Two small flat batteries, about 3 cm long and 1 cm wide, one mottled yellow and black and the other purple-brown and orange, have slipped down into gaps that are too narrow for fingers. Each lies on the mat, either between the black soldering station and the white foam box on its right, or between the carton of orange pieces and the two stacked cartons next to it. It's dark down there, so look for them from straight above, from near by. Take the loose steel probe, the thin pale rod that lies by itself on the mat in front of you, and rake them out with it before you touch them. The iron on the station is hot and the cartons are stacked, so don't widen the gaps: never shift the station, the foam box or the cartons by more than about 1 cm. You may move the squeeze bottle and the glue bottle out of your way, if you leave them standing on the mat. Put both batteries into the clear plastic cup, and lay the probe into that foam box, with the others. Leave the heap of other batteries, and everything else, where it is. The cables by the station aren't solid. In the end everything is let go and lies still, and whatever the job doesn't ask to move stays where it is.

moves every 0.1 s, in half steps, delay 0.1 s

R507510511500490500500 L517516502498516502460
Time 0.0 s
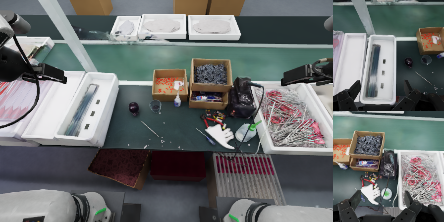C558 R588579320504588547600498496089e568531171 L409582330503589546600501493087e420530180

R515522519500482500500 L536530504495532507460
R521532530500472500500 L553544506494546510460
R525536537500468500500 L562550510494554510460
R528538541500466498500 L564552512494556510461
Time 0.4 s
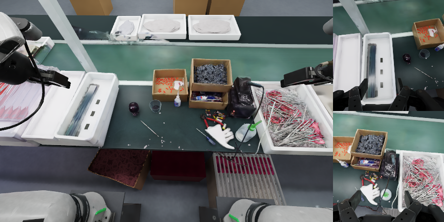C558 R589583323498588547600499506089e571529173 L415586329506591542597504477054e417529182

R528536541500466498500 L563552514494558510472
R530534542499466496500 L561550517496558511482
R532530542499466496500 L559550517496558511493
R535528543499466496500 L557550518496558511500
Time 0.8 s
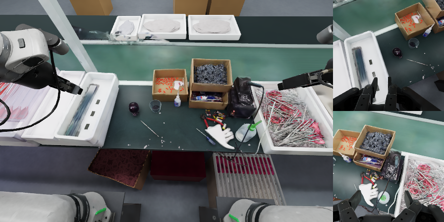C558 R592590328489588546597500524089e579524180 L425595330513593535585508448026e408524187

R537528545499466496500 L557552518494558512500
R537528547499466496500 L557552518494558512500
R537528547499466496500 L557552518494558512500
R537528547501466496500 L558550520494556512500
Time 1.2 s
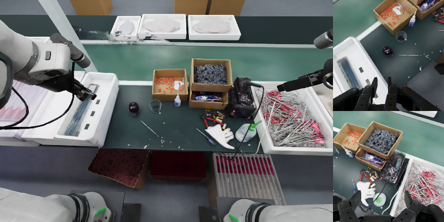C558 R595595332482588543593500537089e586520187 L432602330517594528570509429026e403519195

R537528547501466496500 L558548522497556513500
R537530547501466496500 L559546524497558513500
R537528547501466496500 L559544524495558513500
R535528547502466498500 L557544524494558512500
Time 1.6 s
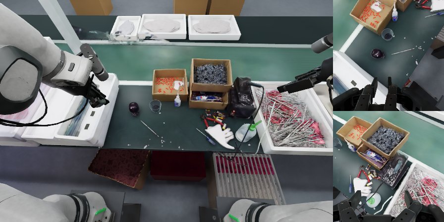C558 R600601337475589539584500554089e594516197 L442611330518596520544510411026e400513207

R535528547500468498500 L557544526494558512500
R533528548500468500500 L556546528495558513500
R533528548500466500500 L558548528495556513500
R533528546500466500500 L556548528495556513500
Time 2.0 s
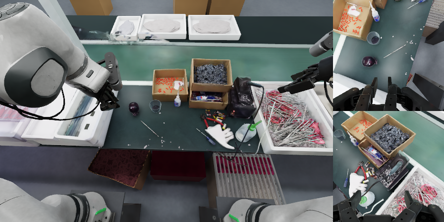C558 R603605342470589535576499565089e599514206 L449617331517598512521509403026e400508218

R533528544500466498500 L556550528495558513500
R530528540498466498500 L554550529495558513500
R527528537498466500500 L551550527495558513500
R523528536498466500500 L547552528494558512500
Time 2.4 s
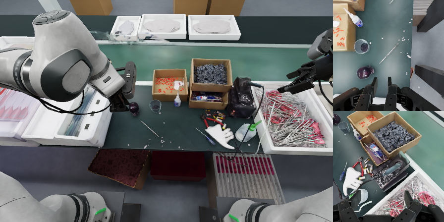C558 R607611347465589530565499576089e604512217 L457624332513599504493505400026e405505231

R522528534498466500500 L545552527494556512500
R521534536500466500500 L543560527494556512500
R519540537500466500500 L547568526496556511500
R514540534500468500500 L542582523500552508500
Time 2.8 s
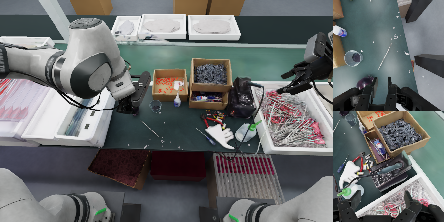C558 R609618351461589524552500586089e607512228 L463633333507600498465501406026e412503243

R509538529500472500500 L536594523502546508500
R506534527500474500500 L529600520503542505500
R506518519500480500500 L520572518503528503500
R506520517500480500500 L516572517503528503500
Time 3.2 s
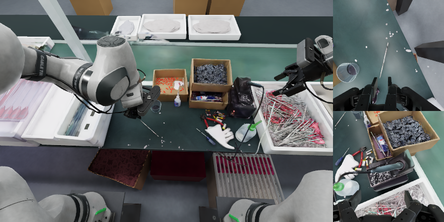C558 R609625355459589518540500591089e610514237 L466647334502600498446499416026e422504255

R506524515500480500500 L514574517505532503500
R506530515500478500500 L514580515505534503500
R503524514500482502500 L511564512504526501500
R501520514501482504500 L512560509502518502500
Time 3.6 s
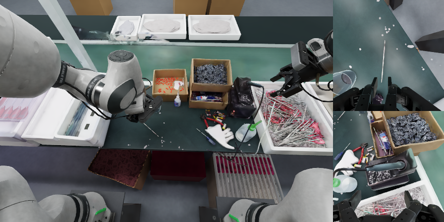C558 R609629356459590515534500594089e612515241 L466657334500600499436499423026e429506261

R501516514503484505500 L512552509502512500500
R501514514503486505500 L515546511502508500500
R501514514503486505500 L515540511502506498500
R501512514503488505500 L515534511502506498500
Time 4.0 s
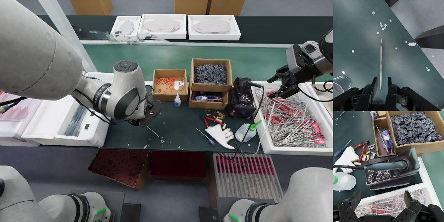C558 R609632357458590513529500596089e615517244 L466664334499600499433499426026e434509267

R501508512501490504500 L513528511502506498500
R503506512501490504500 L511524512
R503506512501490504500 L509522512
R503506512503490503500 L509522512
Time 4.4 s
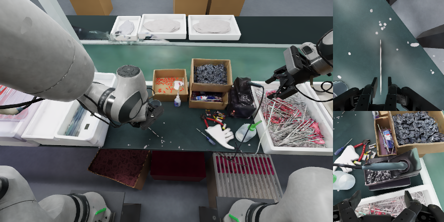C558 R608634357458590511526500597089e617519245 L467668334499600499432498427026e438511270

R503508512503490503500 L509522512
R504504509503492503500 L509516512
R505502511501494504500 L509510512
R507500511501494504500 L507504513
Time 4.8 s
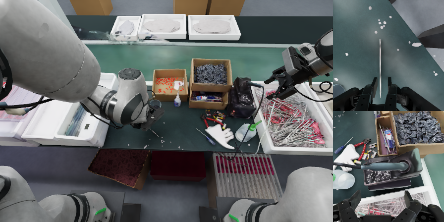C558 R608635357457590511525500597089e617519246 L467670334499600499432498427026e439512271

R506500509501496504500 L509500512
R506500509501496504500 L506500509
R506500507503496503500 L503500505
R504498507
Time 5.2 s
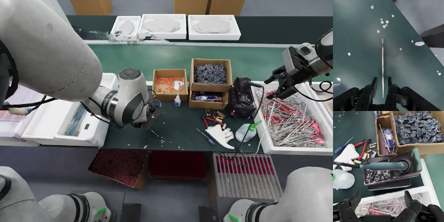C558 R609635358457590510524500597089e619521246 L468670336500600500431500427026e439512272

R501498506
hold
hold
hold
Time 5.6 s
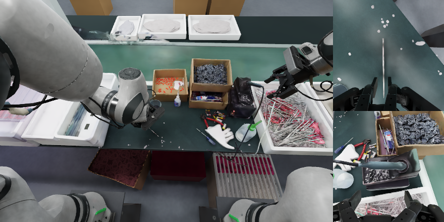C558 R609635359455589511523500597089e620522246 L468670336500600500431500427026e439512272

hold
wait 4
R502470498
R502440498
R502412498 L500502500
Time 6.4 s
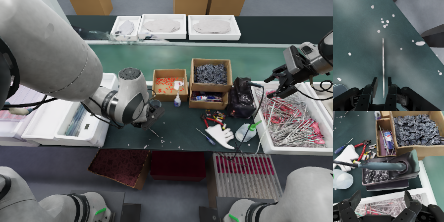C558 R608633359455589511522499598089e620521245 L468670336500600500431500427026e439512272

R503426495
R483430496496508499500
R459434499496514501500
R451442499494516501500 L500502500
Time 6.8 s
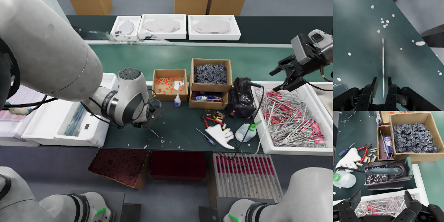C558 R606620361455589512522498598089e617518241 L468671336500600500431500427026e440513273

R438456500494530499500 L500504500
R430474500493542497500 L500504500
R416492501493552497500 L500504500
R411508504493556495500 L500504500
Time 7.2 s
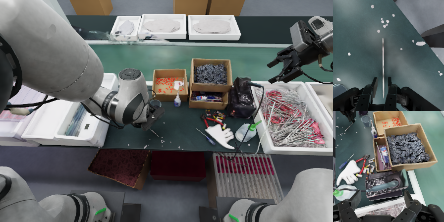C558 R597612363456588517534499594089e611515239 L468671336500600500431500427026e440513273

R430520500493546495500
R430528500493546497500
R429526504495550497500 L500502502
R437524502496544499500
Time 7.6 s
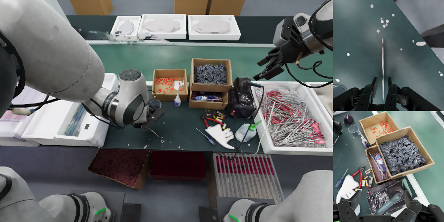C558 R583612365462589525554499584089e603510238 L468672336500600500431500427026e440513273

R431524503496546499500
R428524506496548499500 L500502502
R437524504496544499500
R431526505496546499500 L500504500
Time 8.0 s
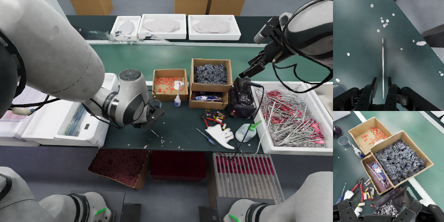C558 R573611367467590530567499574089e597508238 L468672336500600500431500427026e440513273

R430528506496550499500 L500504500
R441528503496544501500
R437530504496546499500 L500504500
R436532506496550499500
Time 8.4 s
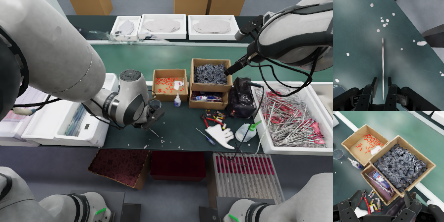C558 R560611370474590536581500559089e589505239 L468672336500600500431500427026e440513274

R446530506496544499500
R442532507496546499500 L500502500
R441534509495548497500 L498502500
R452532507495544497500
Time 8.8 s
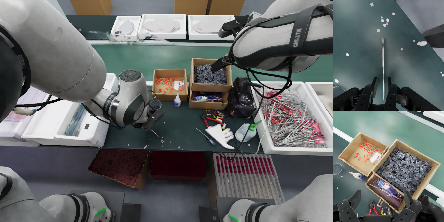C558 R549611372480590539590501544089e582504241 L468673336500600500431500427026e441514274

R445532511495544497500 L500502500
R442530515497548497500 L500504500
R453526517497542497500
R447530518497546497500
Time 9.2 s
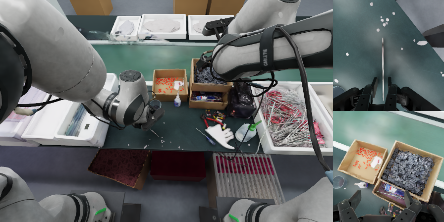C558 R538611373488591541596501527089e575504244 L468673336500600500431500427026e441514274

R443534519498552498500 L500504500
R439548520495554497500
R438558518493548497500 L500504500
R458558516493538497500
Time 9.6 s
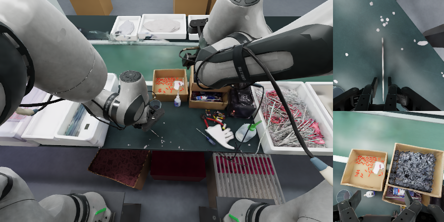C558 R526613375497590543600501506089e568504248 L468673336500600500431500427026e441514275

R482566512495526497500
R502572508495516497500
R509572502495512497500 L500502500
R509568502498508498500
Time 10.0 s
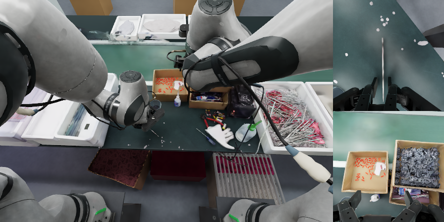C558 R522619376501591541600500498089e562506253 L468674336500600500431500427026e441514275

R507562503498508500500
R506556501498506500500
R508552498498506500500 L498502500
R508548498498506502500 L498502500
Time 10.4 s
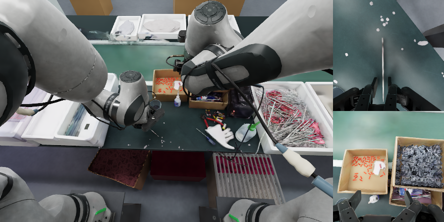C558 R522623377502591541600499498089e559507256 L468674336500600500431500427026e441514275

R508548498498508502500 L498504500
R507548496498508502500 L498504500
R507544494498508502500
R507538494498506500500
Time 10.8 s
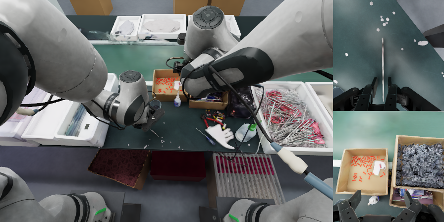C558 R522626378502591542600499497089e558507258 L468674336500600500431500427026e441514275

R509534494498506500500
R509530494498506500500
R509530494498506502500
R509530494498506502500
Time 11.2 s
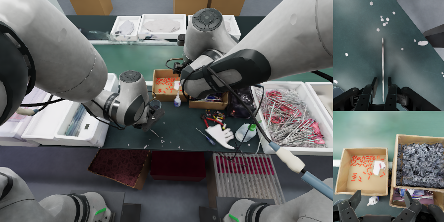C558 R522626377502591541600499497089e557508258 L468674336500600500431500427026e441514275

R507528494
R506520492
R503512493
R501502494
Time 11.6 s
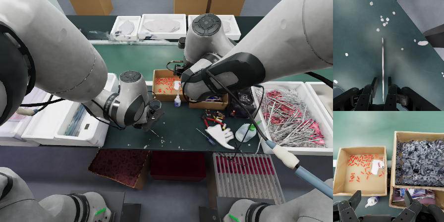C558 R523630377502591541600500495089e557508260 L468674336500600500431500427026e441514275

R501496496
R501494496
R501494496
R501494496
R501494496
R501494496
R501496496
R501496496
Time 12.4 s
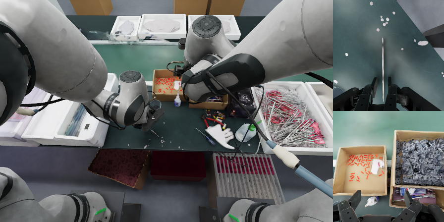C558 R523630377502591541600500495089e557508260 L468674336500600500431500427026e441514275

hold
hold
hold
hold
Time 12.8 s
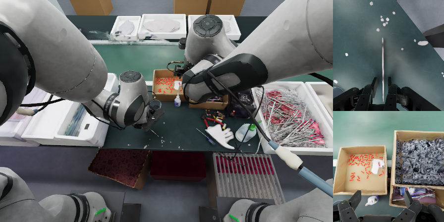C558 R523630377502591541600500495089e557508259 L468674336500600500431500427026e441514275

hold
R500502502500500498460 L498504500500500502474
R500502502500500498460 L498504500500500502474
R500500500500500500460 L500500500500500500478
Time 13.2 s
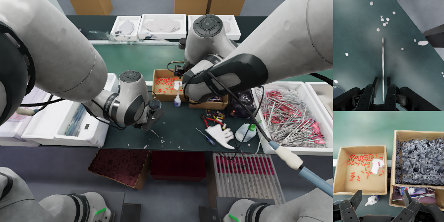C558 R523630377502591541600500495076e557508259 L468673336500600500431500427012e441514275

R500500500500500500460 L500500500500500500488
R500500500500500500463
R500500500500500500472
R500500500500500500482
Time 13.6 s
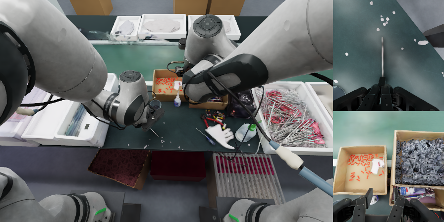C558 R523630377502591541600500495039e557508259 L468673336500600500431500428002e441514275

R500500500500500500491
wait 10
R499490488499500506500 L500470500
R498482474499500515500 L500440498
R495472462499498521500 L500410498
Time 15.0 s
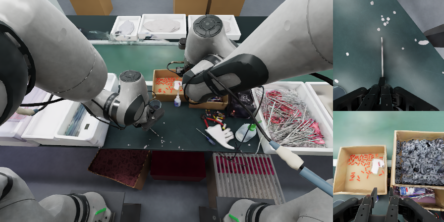C558 R523629376501591541600501494030e558507258 L468673337501600500431501428002e440513274

R496474466498496519500 L496414491
R495468458499496523500 L503402487495494497498
R493462450498496527500 L510398481492490494498
R494466454499496525500 L509412477490488494498
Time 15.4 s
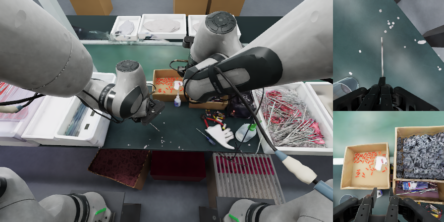C558 R522625370490592539599513494030e563505252 L470660338504600500432502426002e434509267

R494460446500494529500 L516412480487480487498
R494454440501494533500 L522414481481470480498
R493450432500494537500 L531412485478464474498
R491444426501494539500 L538408487475464471498
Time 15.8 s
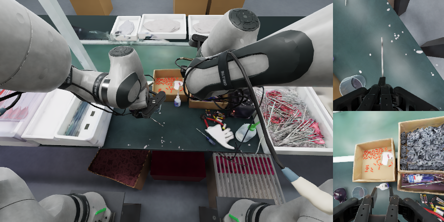C558 R521621364479590537597525495030e570504245 L474651338512599495442503418002e429506262

R493442424501494539500 L542408488474464469498
R492442422499494541500 L544410488476466468498
R492442420499494541500 L542418488480466466498
R490442418497494542500 L542424488481468461498
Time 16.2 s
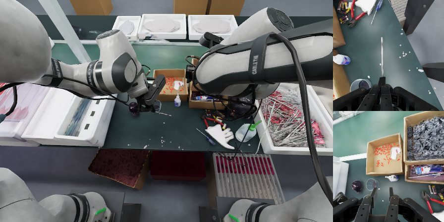C558 R521612353461584537590544495030e583505234 L483638339532594490462503407002e425505258

R488440419498494544500 L540430487482468459498
R488440419498494544500 L540434485484470458498
R487442423498494546500 L540436485486472458498
R486446429500494545500 L539438483488472458498
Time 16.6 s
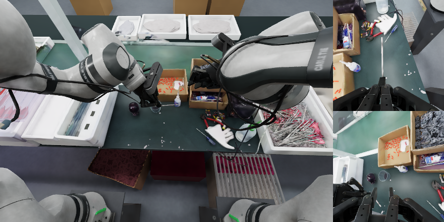C558 R520606343445577534580559495030e598509225 L490630340553585492480503402002e422504255

R480462447500496535500 L530448479490478463498
R477478462501496524500 L519458475491484471498
R476492477502496516500 L513466475493490479498
R479500488502498510500 L511468475494492481498
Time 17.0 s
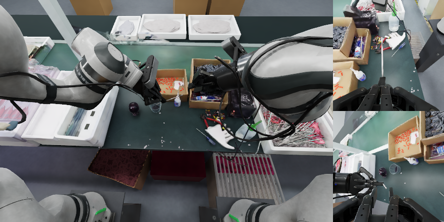C558 R517603336437570532573568496030e606513220 L494626341563578496490502401002e421504254

R483504498502500508500 L513470475494494483498
R486504503504502507500 L512472473494494483498
R489504507503502505500 L510474473494496485498
R496500509505504505500e498496511 L506478472495498489498
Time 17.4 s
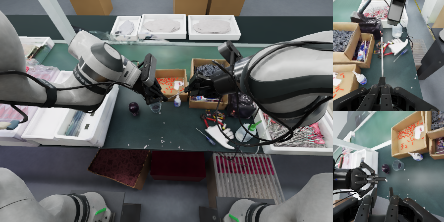C558 R514604334434569530572570497030e608514221 L496624341568573498496501400002e420504253

R501498512505504503500e495496505 L502482473496500491498
R505496513505504503500 L502482473496502493498
R506496515504504501500 L502484473496502493498
R506496515504504501500 L502484473499504494498
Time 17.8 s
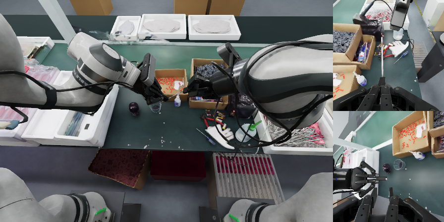C558 R514604334434568530571570496030e608514222 L496623340569572498496500400002e419504252

R506496515504504501500 L501486477499502494498
R505498511 L500490484
R502498508 L500494490
R501500506
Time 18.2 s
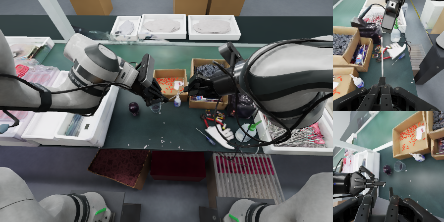C558 R514604335434567533570571497030e608514222 L496621337571570497495500400002e418503251

hold
L501504504
L501504506
L501504506
L501504506
L501504506
L501504506
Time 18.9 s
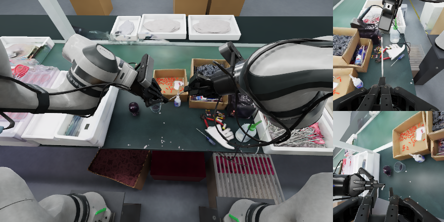C558 R514604335434567533570571497030e608514222 L496621337571570497495500400002e417503250

L501504506
L501504506
L501504506
L501502506
L501502506
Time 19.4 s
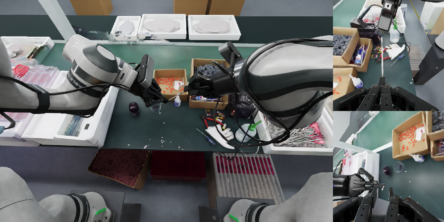C558 R514604336434567533571571497030e608513222 L496622337571570497495500400002e417503250

L501500504
hold
hold
hold
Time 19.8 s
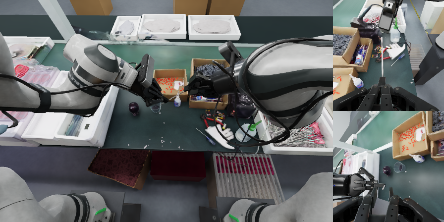C558 R514604336434567533571571497030e608513222 L496622338571570497495500400002e417503251

hold
R488508501500500500484
R480516502500500500484
R476522503500500500487
R481524504
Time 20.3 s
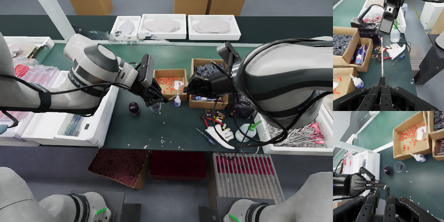C558 R511605335434567533570571496013e608513225 L496622338571570497495500400002e417503251

R485522507
R490518509
R492516508
R492514508
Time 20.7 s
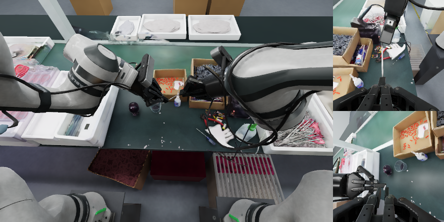C558 R509608336434568533571571496013e607512230 L496622338571570497495500400002e417503251

R492512508
R495508507e493496516
R499506506e494496508
R503504505
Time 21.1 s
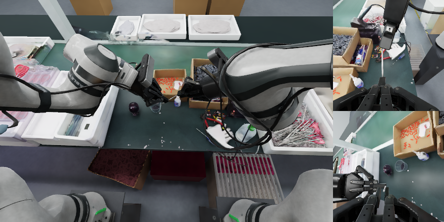C558 R508609336434567533570571496013e607512233 L496622338571570497495500400002e417503251

R503502505
hold
hold
hold
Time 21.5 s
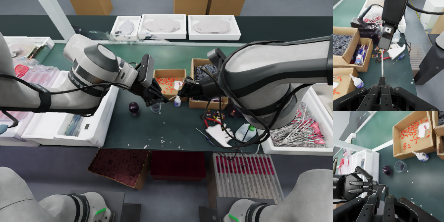C558 R508609337434567533571571496013e606512233 L496622338571570497495500400002e417503251

hold
hold
R502500500500500500486
R502500500500500500486
